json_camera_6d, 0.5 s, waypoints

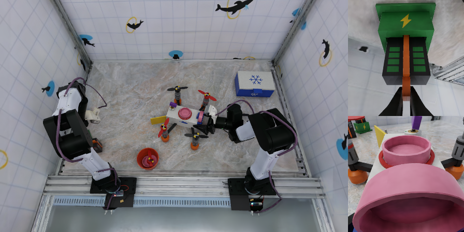R 115 17 989, -91 -13 40, 33 -82 47, 75. L -456 61 941, -41 65 64, 50 74 -44, 7. Camera 950, -2 -49 -87
{"right": {"position": [0.115, 0.017, 0.989], "rotation": [-0.269, -0.553, -0.788, 0.326, -0.823, 0.466], "gripper": 0.075}, "left": {"position": [-0.456, 0.061, 0.941], "rotation": [0.760, -0.141, 0.634, 0.505, 0.743, -0.440], "gripper": 0.007}}

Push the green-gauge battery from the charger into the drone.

{"right": {"position": [0.115, 0.017, 0.989], "rotation": [-0.269, -0.553, -0.788, 0.326, -0.823, 0.466], "gripper": 0.034}, "left": {"position": [-0.457, 0.035, 0.897], "rotation": [0.764, -0.143, 0.629, 0.501, 0.745, -0.440], "gripper": 0.000}}
